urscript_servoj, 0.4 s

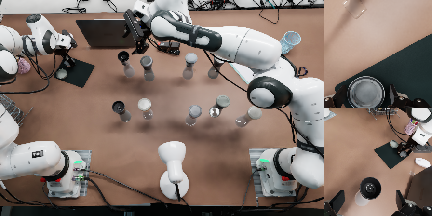R joints 33 56 26 -51 15 130 -87, 531 194 269, -10 67 -73, 85 44 28, 89. L joints 12 35 -4 -111 4 145 54, 613 607 14, -1 0 -100, -76 -65 1, 76. Camera -44 18 1044, 32 2 -95, -1 -100 -2
servoj([0.5809, 0.9787, 0.4573, -0.8983, 0.2633, 2.2683, -1.5181]) # right
rq_move(0) # right
servoj([0.2137, 0.6086, -0.0736, -1.9314, 0.0670, 2.5272, 0.9491]) # left
rq_move(38) # left

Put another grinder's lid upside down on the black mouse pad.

servoj([0.2150, 0.5909, -0.0755, -1.9282, 0.0656, 2.5060, 0.9499]) # left
